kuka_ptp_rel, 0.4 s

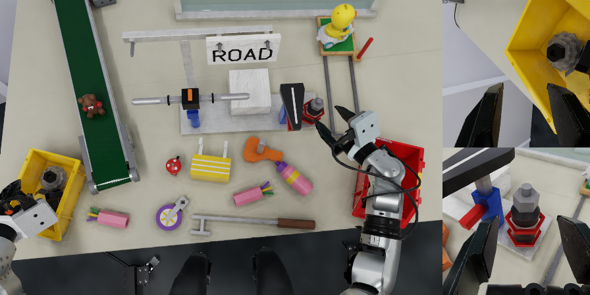R joints -35 -43 -6 28 27 20 46, 418 -220 94, 82 51 -26, 53 -85 -1, 53. L joints 3 58 44 4 22 -15 -60, 262 394 124, 80 7 -60, -57 -24 -78, 36. Camera 138 14 821, 28 0 -96, -2 -100 0

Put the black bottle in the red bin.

R: PTP_REL {A1 -0.40, A2 0.10, A3 0.29, A4 0.70, A5 -0.08, A6 -0.37, A7 0.03}
R: GRIP(52.8)
L: GRIP(36.8)
